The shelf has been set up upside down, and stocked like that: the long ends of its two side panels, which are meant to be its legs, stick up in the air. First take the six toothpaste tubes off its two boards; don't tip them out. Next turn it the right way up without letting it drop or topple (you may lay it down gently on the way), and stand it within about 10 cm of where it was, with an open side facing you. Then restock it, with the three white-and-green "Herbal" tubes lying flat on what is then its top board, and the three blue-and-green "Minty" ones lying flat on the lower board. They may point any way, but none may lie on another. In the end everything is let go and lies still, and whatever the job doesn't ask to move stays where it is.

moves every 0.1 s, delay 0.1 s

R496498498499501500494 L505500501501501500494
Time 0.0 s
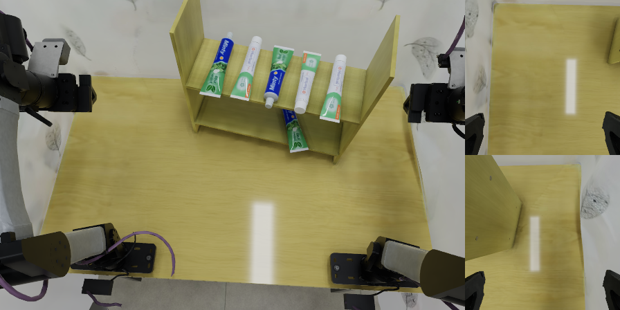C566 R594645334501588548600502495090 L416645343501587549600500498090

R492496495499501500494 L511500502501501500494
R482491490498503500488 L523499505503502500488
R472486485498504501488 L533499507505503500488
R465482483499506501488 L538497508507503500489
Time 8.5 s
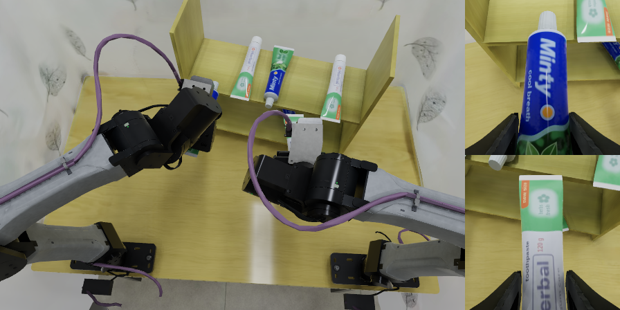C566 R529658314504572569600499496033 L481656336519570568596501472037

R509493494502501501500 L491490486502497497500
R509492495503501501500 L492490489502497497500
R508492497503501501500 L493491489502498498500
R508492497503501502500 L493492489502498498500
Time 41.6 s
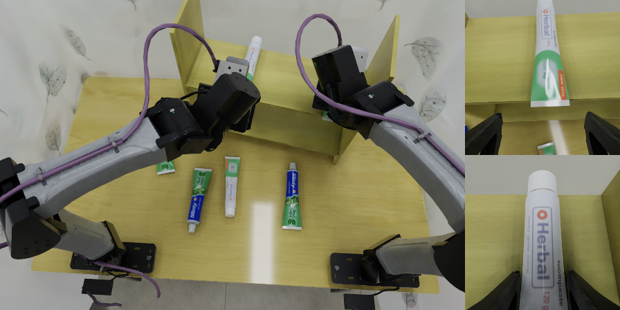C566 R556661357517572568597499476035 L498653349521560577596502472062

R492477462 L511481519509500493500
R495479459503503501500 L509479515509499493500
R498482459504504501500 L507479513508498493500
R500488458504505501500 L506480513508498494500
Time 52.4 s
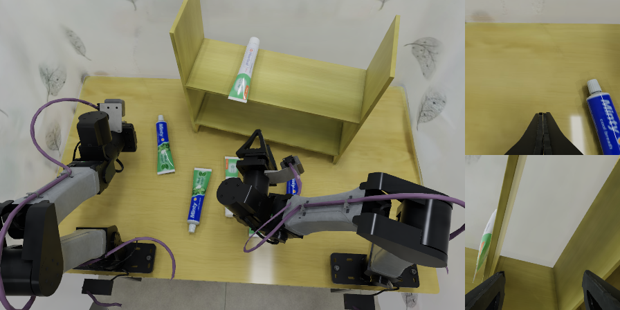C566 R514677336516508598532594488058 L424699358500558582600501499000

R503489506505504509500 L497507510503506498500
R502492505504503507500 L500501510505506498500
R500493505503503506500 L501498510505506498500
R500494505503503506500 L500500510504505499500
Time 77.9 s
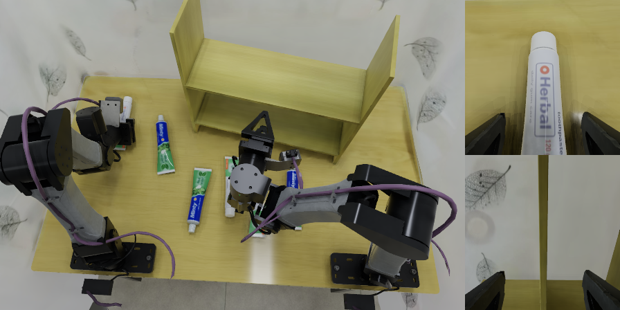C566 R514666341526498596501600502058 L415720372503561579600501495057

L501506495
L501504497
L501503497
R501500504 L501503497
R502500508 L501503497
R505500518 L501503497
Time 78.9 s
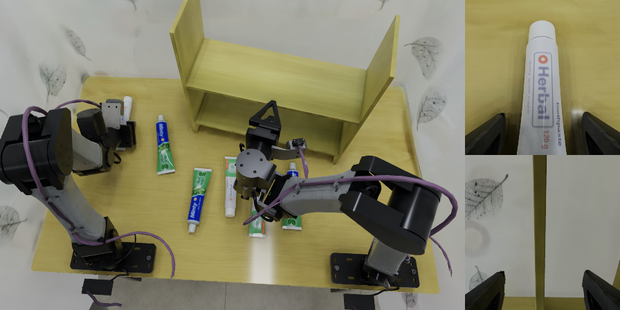C566 R520667350530499595502600501058 L415721370504562578600501495057

R499496538501495501500 L501502498
R495497528501495501500 L501502498
R493496520501495501500 L500502498
R492495511501495502500 L501502498
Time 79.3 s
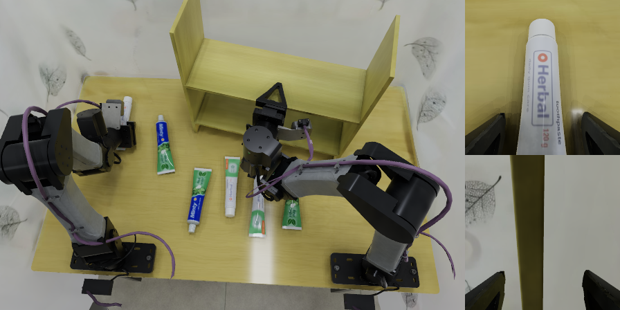C566 R523667360530499595502600501058 L415721370504562578600501495057

R492495506501496501500 L501502498
R493496505501497501460 L501502498
R493495504501498502460 L500501498
R494482503505498507460 L500502498
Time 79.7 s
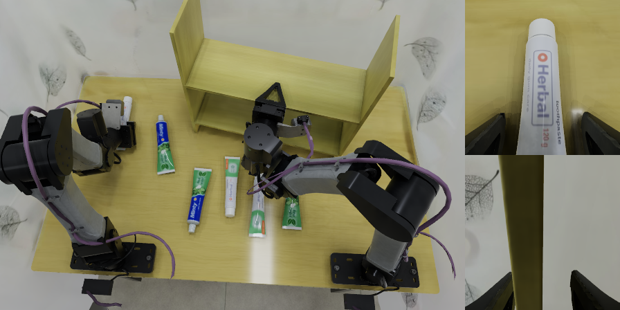C566 R522667362528499596502600501040 L415721370504562578600501495057

R494468503509498512480 L501501499
R496460502511498515493
R497447501515498520493
R497448501515498520493
R497449501515498520493
R497449501515498520493
R497449501515498520493
R497449501515498520493
R497449501515498520493
R497449501515498519493
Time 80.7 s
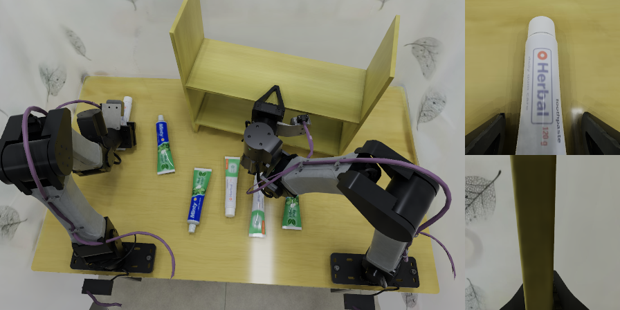C566 R522666362528498596500600502008 L415721370504563578600500495057

R498450500515498519493
R499452499515498519493
R501453498515499519493
R503453498515500520493
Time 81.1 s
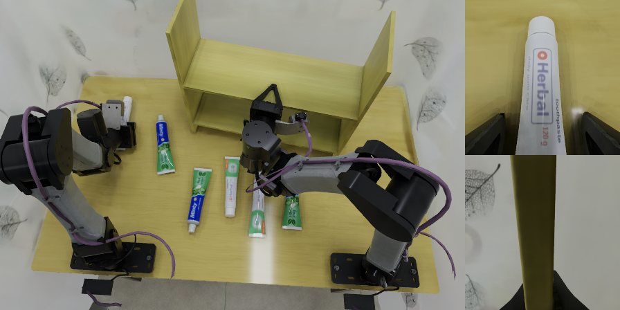C566 R520666363526499597500600501008 L415721370504563578600500495057

R503453498515501520493
R503453498515501520493
R503452498515501520493
R504453498515501520493
R504453498515501520493
R504453498515501520493
R503453498515501520493
R503453498515501520493
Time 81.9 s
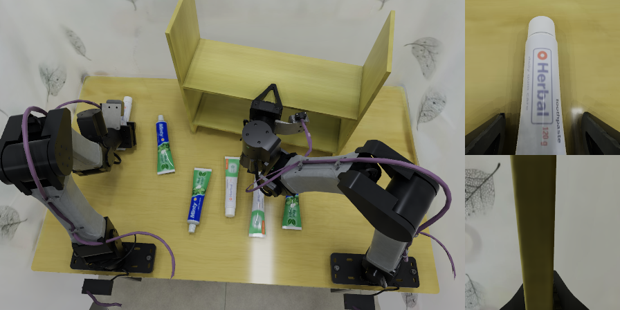C566 R520666363526499597500600501008 L415721370504563578600500495057

R504454497514501519493
R505457497514501519493
R506458497514501519493
R506456497513500517493
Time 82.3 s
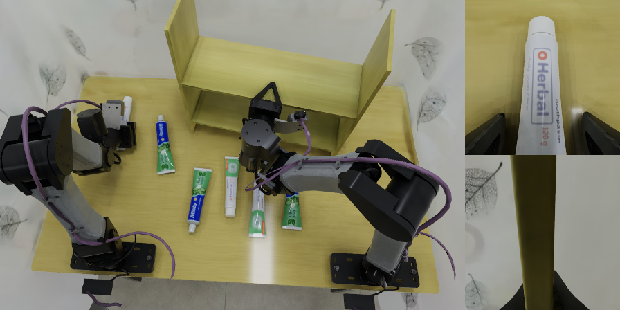C566 R520665363526498597499600502008 L415721370504563578600500495057

R505455496512500516493
R505447496512499516493
R506438496512498516493
R507424496513498516493
R507428496514499518493
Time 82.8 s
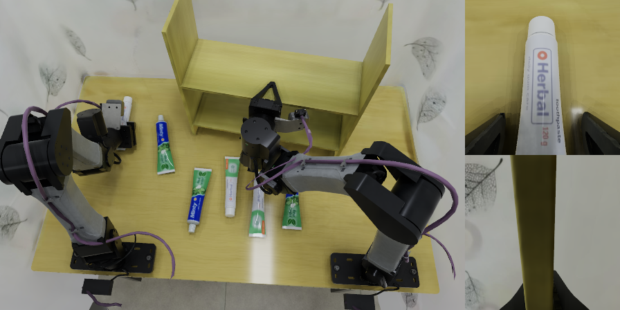C566 R520664363524500597502600500008 L415721370504563578600500495057

R508422496514499519493
R510417495514498519493
R510426495514499518493
R512420494514500519493
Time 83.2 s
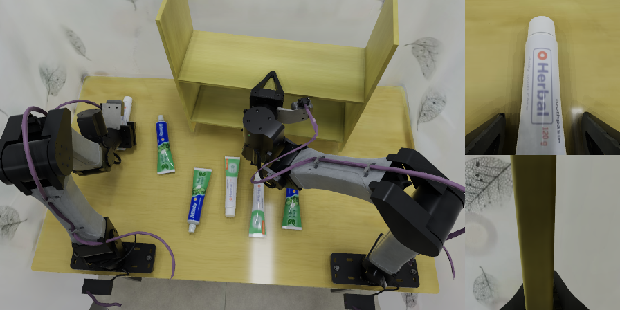C566 R519655363520500598503600499008 L415721370504563578600500495057

R511430494515501520493
R512424493515501519493
R514417492515501520493
R514422492515501520493
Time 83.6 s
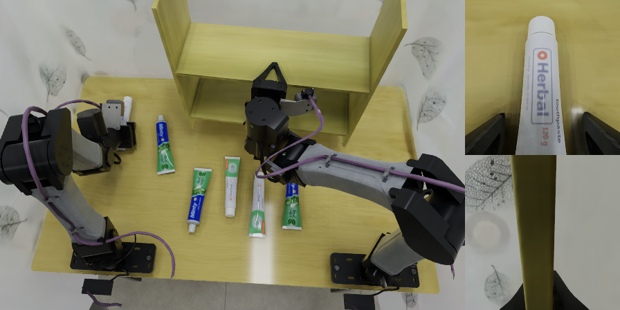C566 R519647363518501598504600498008 L415721370504563578600500495057

R514428492516501521493
R515428492516502519493
R515427492515503515493
R515430493515503515493
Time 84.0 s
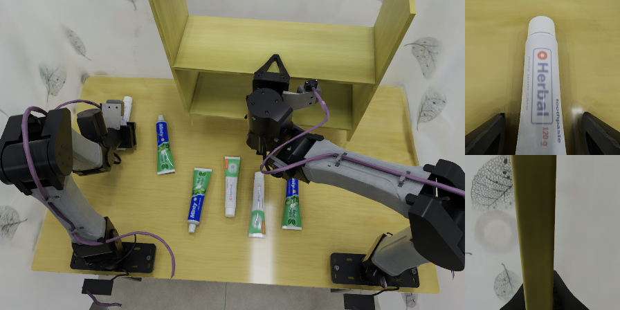C566 R519641363517502599504600498008 L415721370504563578600500495057

R516431492514503510493
R517432491514503506493
R517434491512504495493
R516437491510505486493
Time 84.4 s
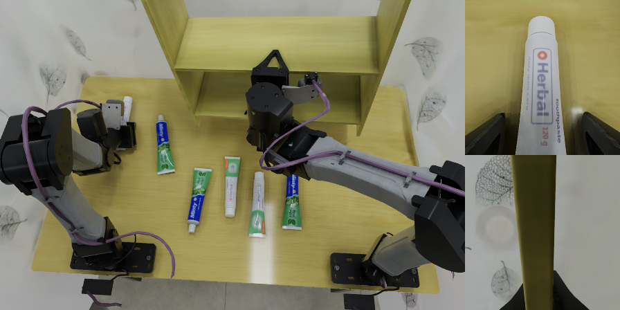C566 R519638363516502599514599496008 L415721370504563578600500495057

R516439491507506474493
R516441491505506465493
R516442491503506456493
R517443491502507449493
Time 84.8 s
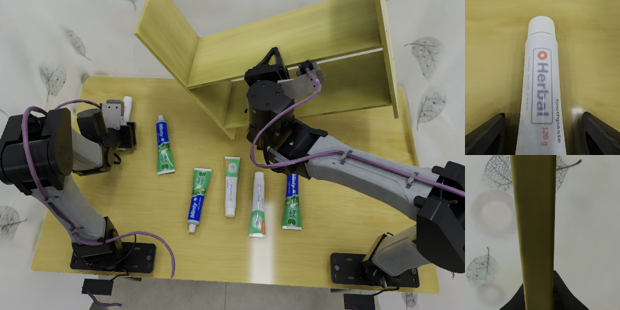C566 R519636363516502599549586490008 L415721370504563578600500495057

R517444491501507444493
R516445491500507441493
R516445491500507439493
R516445492500507438493
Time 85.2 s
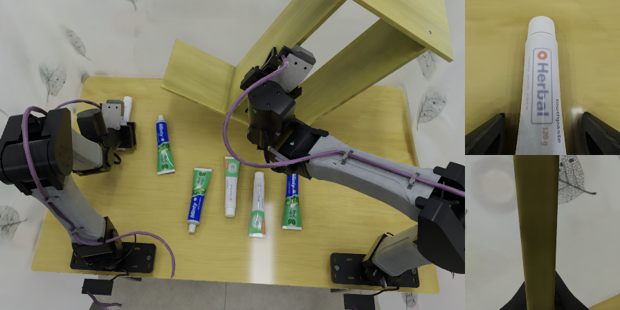C566 R520636363516503599591539485008 L415721370504563578600500495057

R516446492499507437493
R515447492499507435493
R515447492499507434493
R514448492498507433493
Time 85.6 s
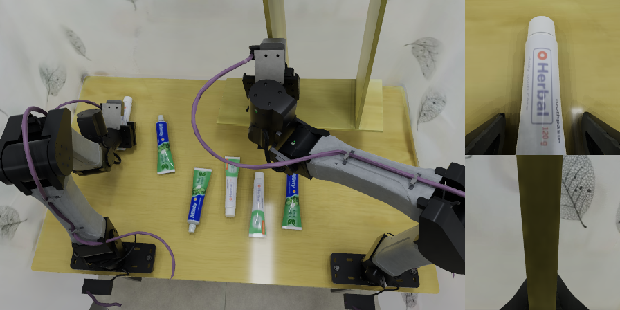C566 R521635363516503599597481485008 L415721370504563578600500495057

R514448491499507435493
R514448491499507437493
R514448492501507446493
R515448492503507455493
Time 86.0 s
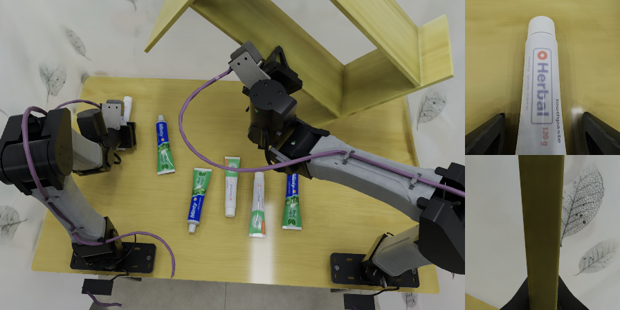C566 R521635363517504598555417493008 L415721370504563578600500495057

R514452492505506469493
R514457492507505480493
R512471493510505491493
R511484495511504500493
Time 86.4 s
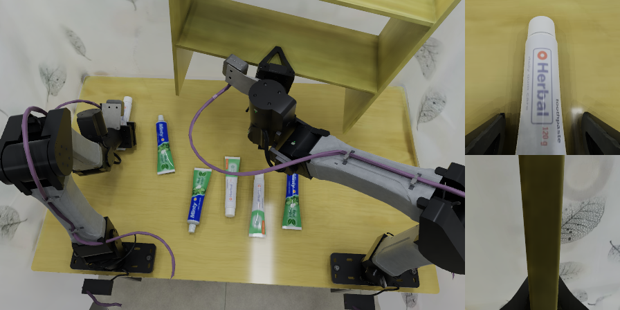C566 R521635363518504598509400502008 L415721370504563578600500495057

R511486495513504507493
R509495496513504512493
R507500497515504516493
R506506498515503518493
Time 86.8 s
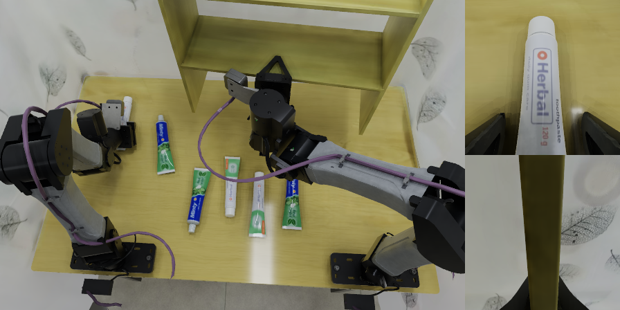C566 R522641362518505598495400506008 L415721370504563578600500495057

R507497498516504520493
R507497498515504520493
R507497498516503521493
R508500497517504522493
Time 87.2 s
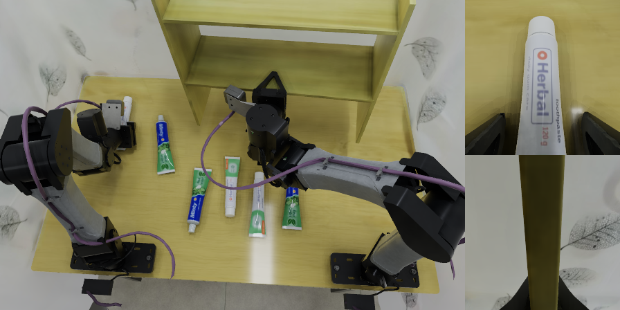C566 R521654363518506598491401508008 L415721370504563578600500495057

R508494497518504523493
R508497497517504522493
R510499497517504522493
R510491496518504523493
